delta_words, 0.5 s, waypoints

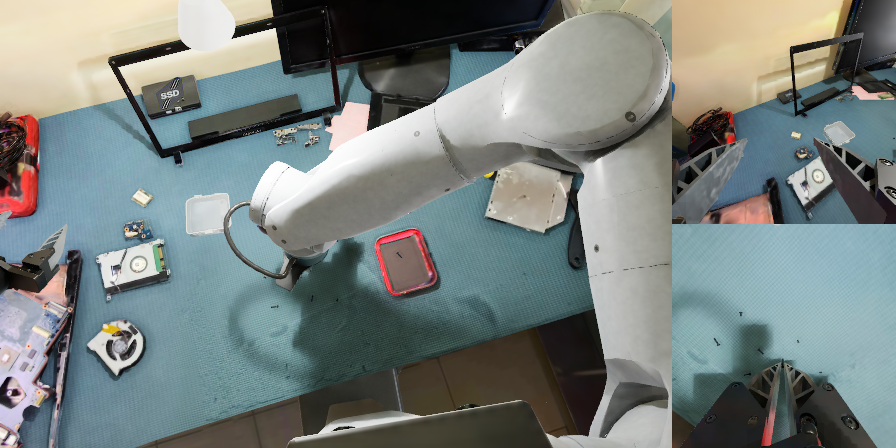R -43 787 179, 0 100 0, 44 0 90, 3. L -406 647 191, 18 57 80, 97 3 -24, 78. Camera 824, 0 96 29, 100 0 0

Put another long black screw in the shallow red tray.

R right 96 up 6 near 1 tipaway 0 close 3
